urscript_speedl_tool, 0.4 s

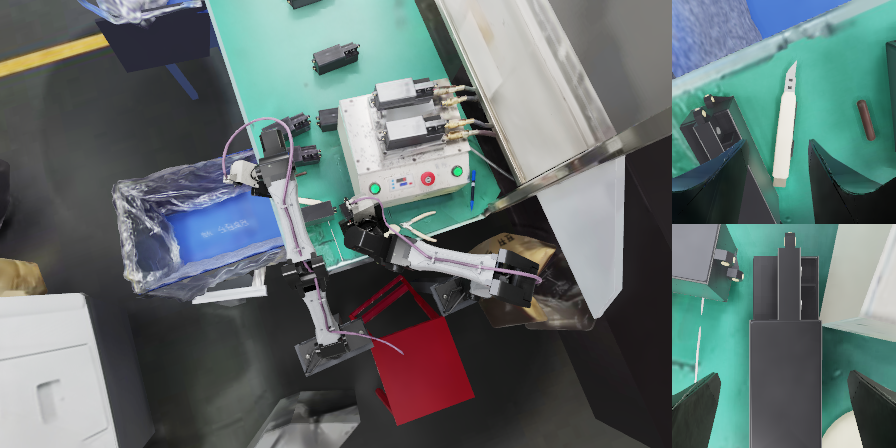R 63 1022 170, -33 68 65, 89 0 45, 76. L -175 980 263, -41 91 3, 6 0 100, 36. Camera 1117, 0 99 16, 100 0 0

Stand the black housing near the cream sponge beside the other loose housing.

speedl(in_tool([0.000, 0.001, 0.001, 0.00, 0.00, 0.00]), a=5) # right
rq_move(36) # right
speedl(in_tool([0.000, 0.000, 0.000, 0.00, 0.00, 0.00]), a=5) # left
rq_move(153) # left
